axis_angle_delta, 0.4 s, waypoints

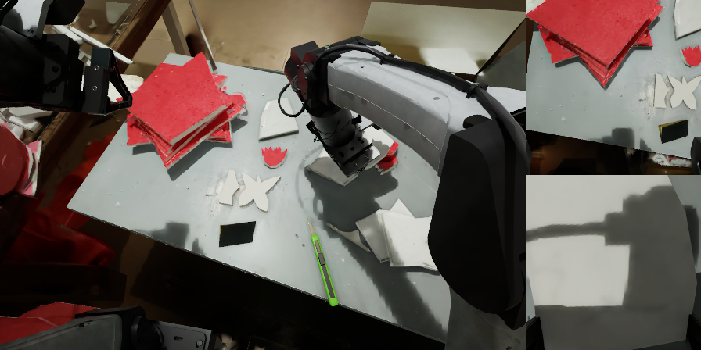R 385 -80 82, 20 -31 -93, -80 -59 2, 86. L 273 274 317, 46 0 -89, 1 -100 0, 98. Camera 54 0 566, 47 13 -87, 15 -99 -7

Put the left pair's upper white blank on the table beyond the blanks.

right position: 6.5 -4.7 0.4; rotation: 0.03 -0.01 1.00 31.9; gripper: 8.2
left position: 0.0 0.0 0.0
